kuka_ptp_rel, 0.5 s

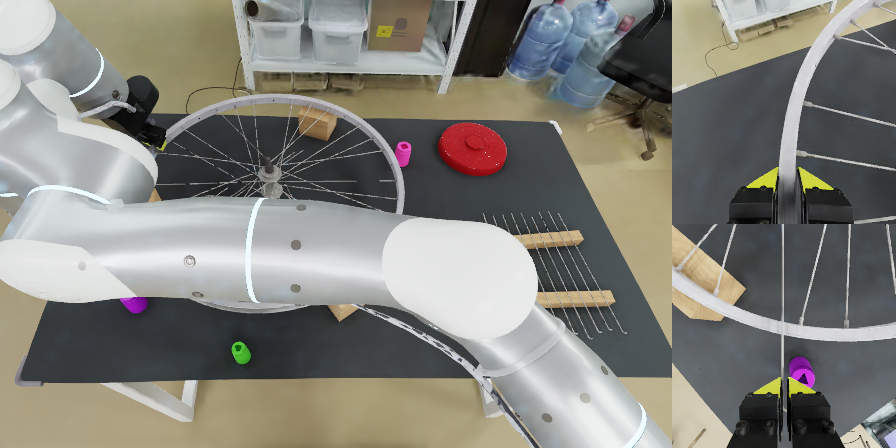R joints 37 -103 37 50 -67 6 124, 470 378 117, 1 4 -100, -62 -78 -4, 4. L joints 3 -45 15 73 31 50 22, 797 388 84, 32 -13 -94, -39 -92 0, 14. Camera 150 15 722, 56 -4 -83, -1 -100 4

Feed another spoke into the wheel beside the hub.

R: PTP_REL {A1 -2.36, A2 1.10, A3 -0.79, A4 -1.94, A5 -0.17, A6 -2.43, A7 -4.82}
R: GRIP(0.0)
L: GRIP(0.0)
